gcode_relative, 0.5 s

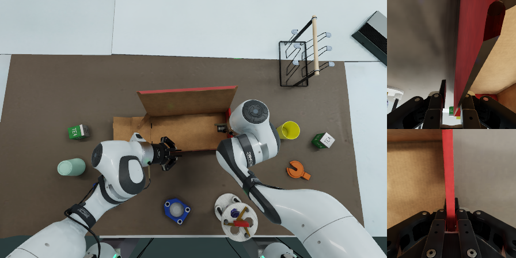R 576 -167 39, 0 0 -100, 4 -100 0, 10. L 476 54 55, 3 -63 -77, 100 7 -2, 20. Camera 458 11 882, 15 -2 -99, 1 -100 2

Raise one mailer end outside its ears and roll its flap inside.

T1 G91 G1 X-0.4 Y0.1 Z0.0 A0.0 B0.0 C0.0 S0.2
T2 G91 G1 X0.1 Y-0.4 Z0.7 A0.0 B0.0 C0.0 S19.5
